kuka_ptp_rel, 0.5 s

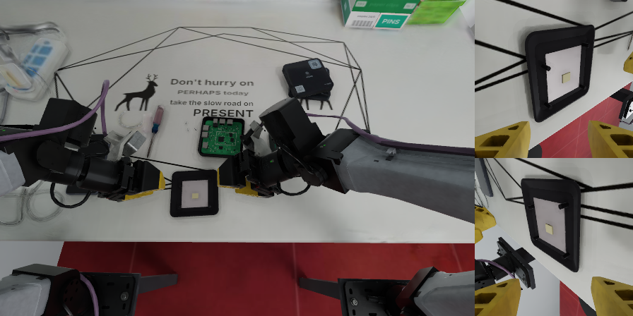R joints 42 98 51 -10 -40 50, 211 20 68, -11 75 -65, 1 -65 -76, 52. L joints -6 76 39 -45 41 -13, 202 179 72, 4 -66 -75, 6 -75 66, 41. Camera 54 2 555, 41 1 -91, 2 -100 0

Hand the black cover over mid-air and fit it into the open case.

R: PTP_REL {A1 0.66, A2 1.99, A3 -1.10, A4 3.59, A5 0.31, A6 0.83}
R: GRIP(52.4)
L: PTP_REL {A1 0.22, A2 3.17, A3 -2.71, A4 4.12, A5 0.00, A6 -0.05}
L: GRIP(40.8)
